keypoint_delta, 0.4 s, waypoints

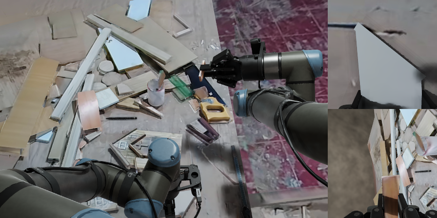R 125 717 756, -92 31 24, 30 95 -8, 21. L 16 979 439, 7 100 1, 11 0 -99, 72. Camera 990, 0 77 64, 100 0 0

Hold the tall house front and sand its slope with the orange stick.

R500500500506520499494480502 L500501499501500485498500515
